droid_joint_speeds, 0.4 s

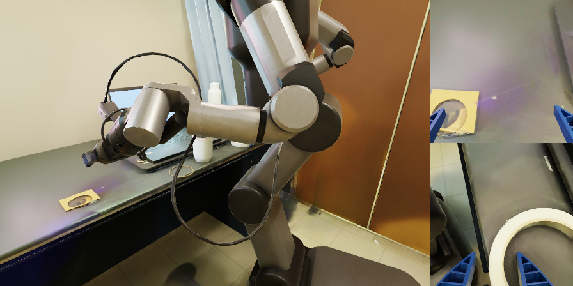R joints 44 -43 7 -117 104 -39 10, 111 -228 17, 33 52 -79, 85 -53 0, 38. L joints 23 10 23 -121 -124 -54 -44, 336 317 114, 78 -22 -58, -25 -97 3, 102. Camera -188 720 378, 42 -84 -35, -90 -44 0

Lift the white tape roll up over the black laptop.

[0.00, 0.00, 0.00, 0.00, 0.00, 0.00, 0.00, 1.00, 0.00, 0.00, 0.00, 0.00, 0.00, 0.00, 0.00, 0.41]
